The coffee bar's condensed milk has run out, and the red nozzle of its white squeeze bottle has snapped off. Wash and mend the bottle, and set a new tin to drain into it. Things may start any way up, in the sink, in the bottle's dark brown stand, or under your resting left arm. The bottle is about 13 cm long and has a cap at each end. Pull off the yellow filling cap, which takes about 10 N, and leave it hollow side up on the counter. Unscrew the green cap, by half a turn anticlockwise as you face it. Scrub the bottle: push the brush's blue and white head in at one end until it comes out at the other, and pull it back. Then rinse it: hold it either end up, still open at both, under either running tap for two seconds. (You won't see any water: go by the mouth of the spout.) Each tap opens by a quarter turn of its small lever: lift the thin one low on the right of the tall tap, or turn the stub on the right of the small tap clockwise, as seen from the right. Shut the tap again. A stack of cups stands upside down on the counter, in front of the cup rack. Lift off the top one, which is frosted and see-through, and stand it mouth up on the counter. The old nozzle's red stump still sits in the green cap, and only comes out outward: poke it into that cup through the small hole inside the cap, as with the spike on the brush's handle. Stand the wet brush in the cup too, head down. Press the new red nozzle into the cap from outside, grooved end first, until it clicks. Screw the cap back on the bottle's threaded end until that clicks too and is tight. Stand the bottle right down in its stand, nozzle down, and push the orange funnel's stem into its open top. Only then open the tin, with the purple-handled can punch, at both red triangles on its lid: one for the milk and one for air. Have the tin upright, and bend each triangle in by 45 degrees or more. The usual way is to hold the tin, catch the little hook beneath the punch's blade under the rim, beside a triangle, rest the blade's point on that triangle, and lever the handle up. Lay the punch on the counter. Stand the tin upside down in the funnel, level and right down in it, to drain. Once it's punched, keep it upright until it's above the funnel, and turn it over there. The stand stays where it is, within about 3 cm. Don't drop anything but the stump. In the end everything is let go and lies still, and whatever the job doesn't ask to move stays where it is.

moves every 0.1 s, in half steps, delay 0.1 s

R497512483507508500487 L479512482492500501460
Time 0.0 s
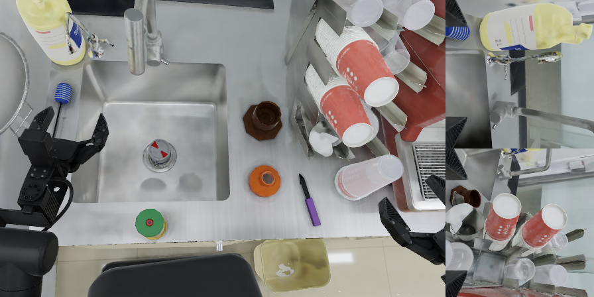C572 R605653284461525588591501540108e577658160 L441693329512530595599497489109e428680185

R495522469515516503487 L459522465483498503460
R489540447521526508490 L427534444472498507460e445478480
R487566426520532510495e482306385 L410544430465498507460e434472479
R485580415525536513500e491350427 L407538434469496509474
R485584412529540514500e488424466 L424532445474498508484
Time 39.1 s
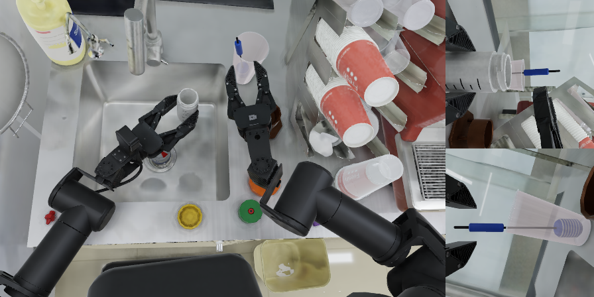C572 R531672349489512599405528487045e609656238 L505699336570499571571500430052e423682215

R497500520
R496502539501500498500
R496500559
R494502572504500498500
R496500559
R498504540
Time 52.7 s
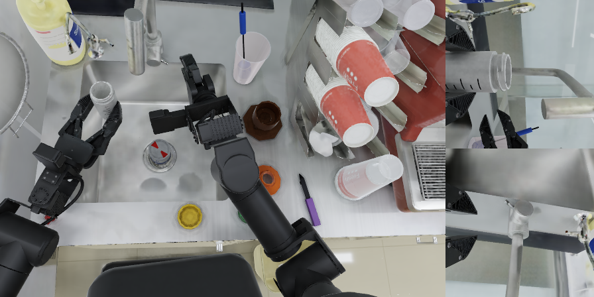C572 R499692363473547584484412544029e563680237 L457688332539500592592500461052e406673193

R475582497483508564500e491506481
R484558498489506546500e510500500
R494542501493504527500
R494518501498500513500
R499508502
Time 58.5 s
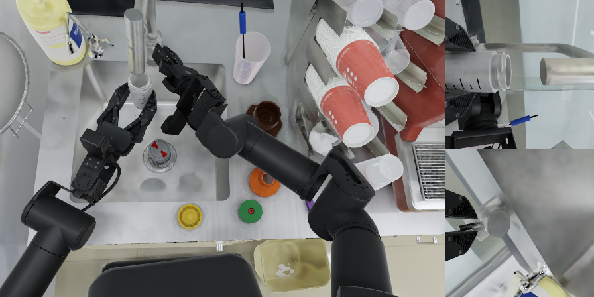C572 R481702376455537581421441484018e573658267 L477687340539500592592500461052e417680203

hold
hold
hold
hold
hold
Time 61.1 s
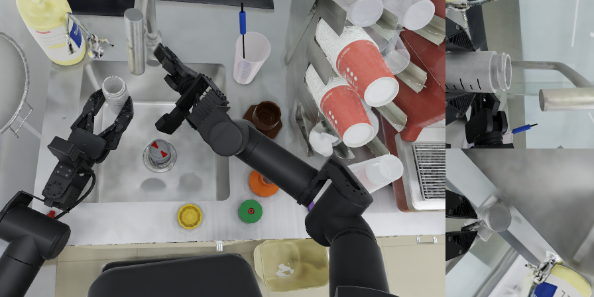C572 R482702376455537581433426496017e573660265 L463687336539500592592500461052e409676197

R524536498464528556500 L470502490
R524540500467528552500 L485500494
R523544499467528552500 L492500497
R520550497465526551500
R518554496465526548500
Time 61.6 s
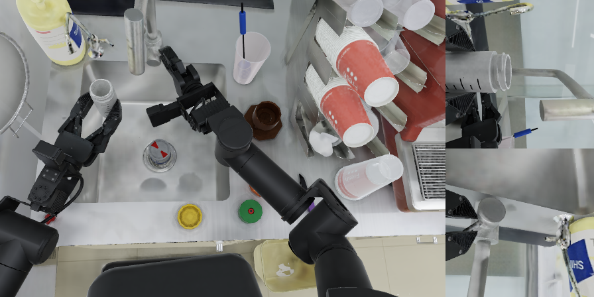C572 R485705377454535582487406533017e567669256 L457687333539500592592500461052e406674194

R512554494467524545500
R504552491469522546500
R498550489475516534500e483506493
R492550487481510523500e489500502
R487546488488504506500
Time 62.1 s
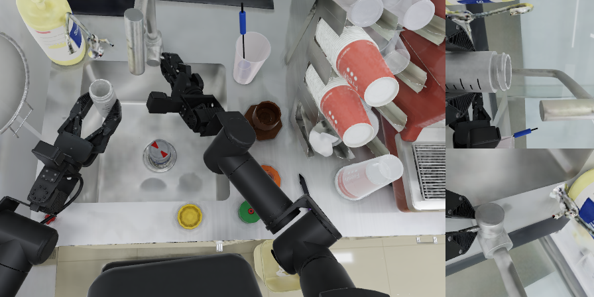C572 R486712377455535582529419550017e560673252 L457687333539500592592500461052e406674194

R483540490493500500500
R489528492
R493522490e504496505
R493520490
R494518491
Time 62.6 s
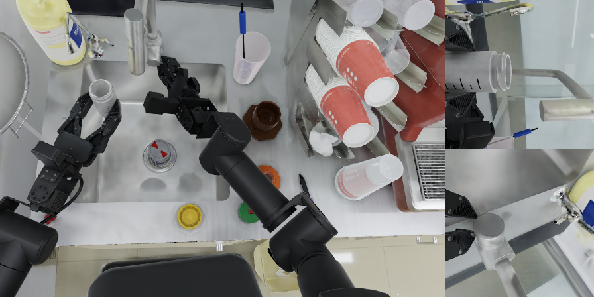C572 R484716377456536582534422552017e558673253 L457687333539500592592500461052e406673194

R495518489
R495516489
R495516489
R495516489
R505508486 L512502477501502498490
R514498481 L524504453501504498490
R532482456497500500500 L539514422497508500490
R548472434499504502500 L549516402497510500490
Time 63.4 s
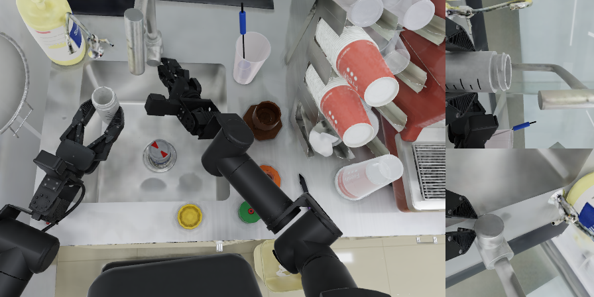C572 R485714374454537581533422554017e562674251 L460687327540499591591500460052e406672189

R559450436499520522500e560526428 L553518393498510499490
R561432448498532543500e532528419 L553520393498510499490
R557418455498540553500 L551524393497510500490
R562420459498544558500 L549528392497510500490
R559422464498542558500 L545534391497512500490e510470445
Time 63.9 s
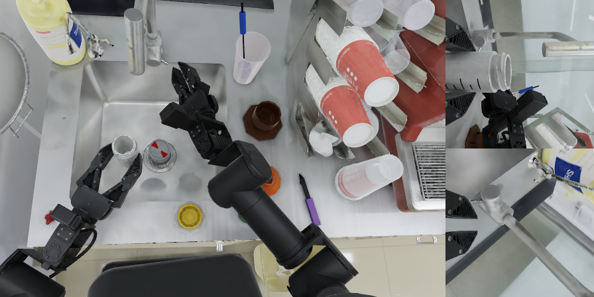C572 R496697362464525590562435543017e570680234 L471690304548499588588501452052e404665176

R567430472496542554500e464516441 L540538391496512499490
R571440490497538545500e474508468 L535544394496510499490
R575446505501534536500 L535546394498512499490
R589466528501530526500 L526554417497508498490
R594480544499526519500e501496526 L519558440496504499490
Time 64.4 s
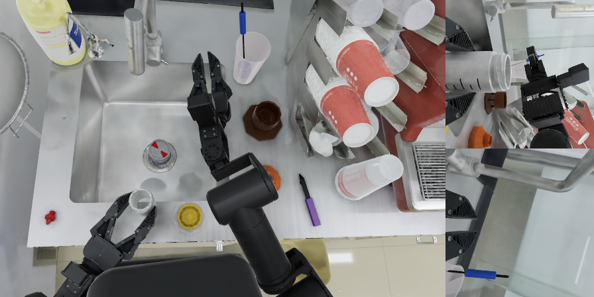C572 R514675358491512599596474512017e559684222 L482699275557498582582501443052e406659165

R592488550500524510528e519494541 L512542469
R582488550500518503528 L505528489
R558498535499512502520 L502510501500500500530
R544500525499510502507 L504506501500500500530
R521508513e526494519 L503504500500500500526
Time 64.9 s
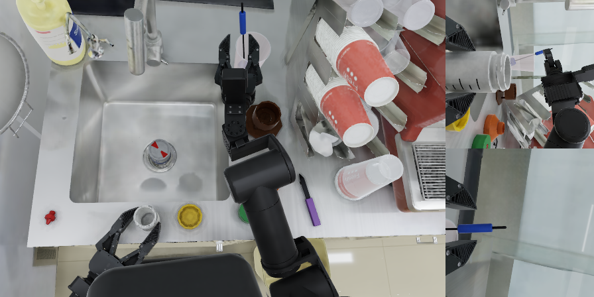C572 R532670368506510599598482496043e560683228 L484706269558499581581500442062e409660164

R511510505e529494514 L503504500500500500511
R506508505 L503504500
R503510502 L503504500
R506510502 L504504498
R504512501 L504502498
R504512501 L501502498
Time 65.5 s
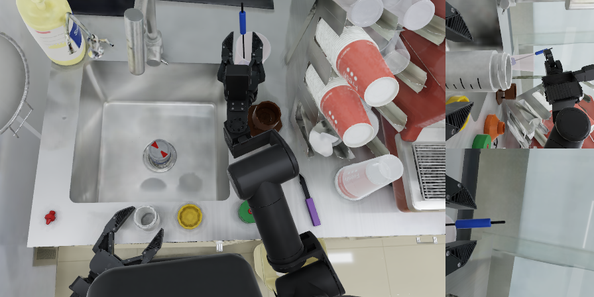C572 R534670369507510599598483495043e563682230 L484706269558499581581500442080e409660164

R506510502
R506512502
R506512502
R506512502
R506510502
R506510502
R504508501
R504508501
R504508501
R504508501
R504508501
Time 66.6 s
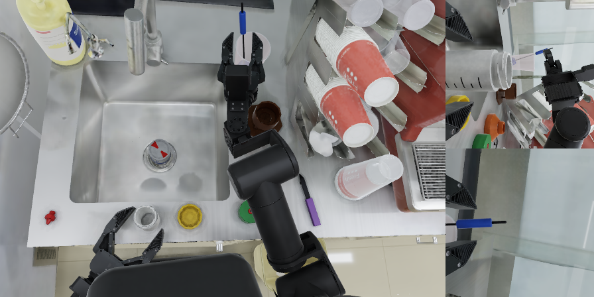C572 R534670369507511599598483495043e563682230 L484707269558499581581500442080e410660164

R502506501
hold
hold
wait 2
R498506516 L500472500500502500500
R495512534501500496500 L500444500501504498500
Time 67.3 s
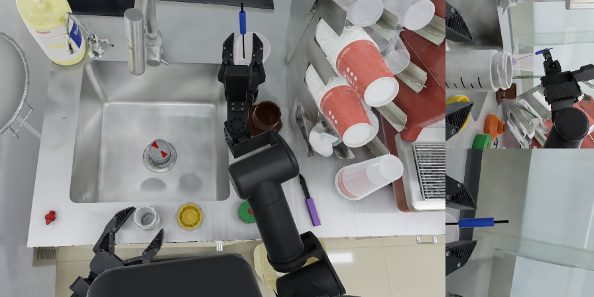C572 R534671369507511599598482495043e563682230 L484707269558499581581500442080e410660164

R493512554499500494500e515482558 L497406500505504496500
R490512567499500494500e517474572 L498386499506504495500
R500500557502500494500 L532398514494514495500
R500500537 L564424527478524496500
R500500517500500500460 L587428536472530494500
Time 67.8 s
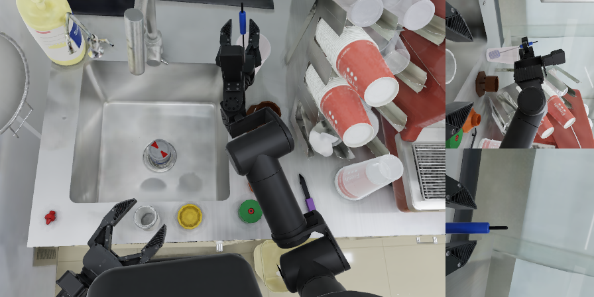C572 R533675381508512599598479495043e564678242 L487687270563499578578497437080e400651162

R498498506500500500460e526488519 L598434542469532495500
R496498502500498500466e534486518 L602440540471530496500
R500494503501498498484 L601444539475528497500
R500496500500500500484 L590476523490520500500
R500496500500500500484 L579506511504512505500
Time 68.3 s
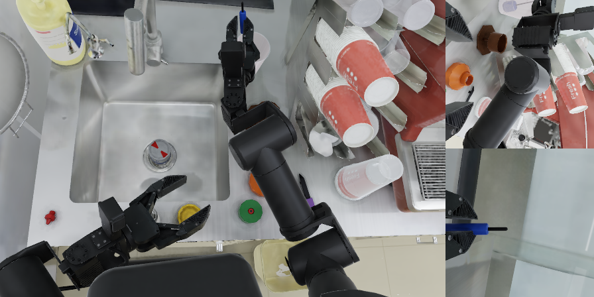C572 R534676383508512599598478495016e569676245 L513676279582519554558472423080e402666181

R499494502e519490511 L575560483507506510500
R499494502e523488512 L568580471516500512500
R499494502 L569598456516498512500
L567600455516496512500
L559588459515498511500
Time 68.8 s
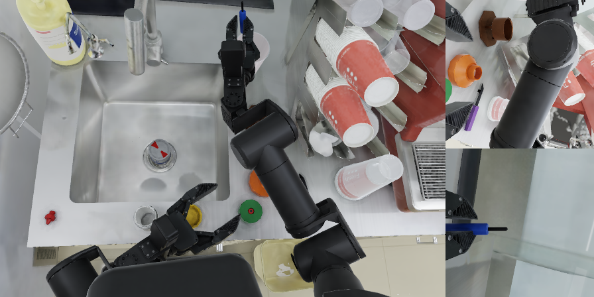C572 R533675383507513599598479495016e571674247 L530693275579521557560489421080e412674186

L552576463511500508500
Re516490509 L535552479508498506500
Re520490510 L525538483506498505500
L512514494
L504506498
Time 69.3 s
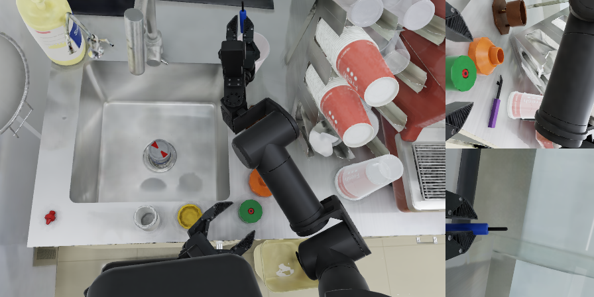C572 R533675383508512599598479495016e573673248 L539708269577521561562500421080e420677185

L500496503
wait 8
L510510510
L521522518
L529538521
L532546524
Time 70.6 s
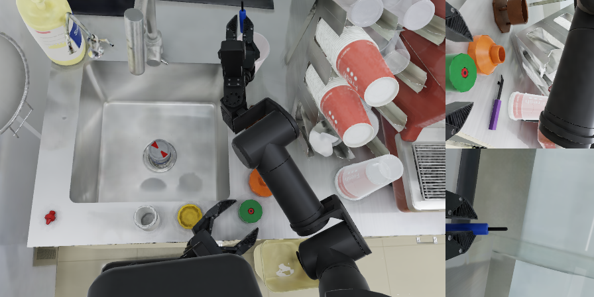C572 R533675383507512599598479495016e573673248 L543711271577520561562500422080e423679186

L524536518
L513522509
L506510502499502502460
L503506500499502502460
L501502498498500499460
